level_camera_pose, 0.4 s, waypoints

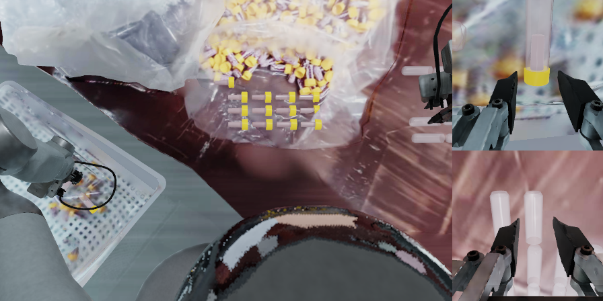R 419 733 303, 0 100 0, 0 0 100, 31. L -486 1181 279, -21 97 11, -84 -23 49, 36. Camera 1233, 0 96 29, 100 0 0
R605683326500600500500500600031 L379795320479597511416477549036

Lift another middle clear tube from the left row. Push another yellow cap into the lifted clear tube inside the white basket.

R605683326500600500499500600032 L379792320480597512416476549037
